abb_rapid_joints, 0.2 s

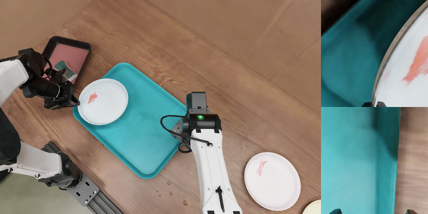R joints 39 128 100 -57 -7 39, 342 49 49, 0 15 -99, 1 -99 -15, 38. L joints 56 93 55 -58 22 5, 187 414 71, 26 -28 -92, 74 -56 38, 4. Camera 167 7 761, 27 23 -93, 65 -76 0
T_ROB_R: MoveAbsJ [38.9,127.8,100.5,-57.5,-6.9,39.4], vmax, fine, tool0;
T_ROB_R: g_MoveTo 37.7;
T_ROB_L: MoveAbsJ [55.7,92.7,54.9,-57.6,21.7,4.7], vmax, fine, tool0;
T_ROB_L: g_MoveTo 4.2;

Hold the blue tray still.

T_ROB_R: MoveAbsJ [39.1,128.7,97.6,-55.7,-6.7,39.6], vmax, fine, tool0;
T_ROB_L: MoveAbsJ [55.6,90.7,57.9,-59.5,21.8,4.7], vmax, fine, tool0;
T_ROB_L: g_MoveTo 0.0;
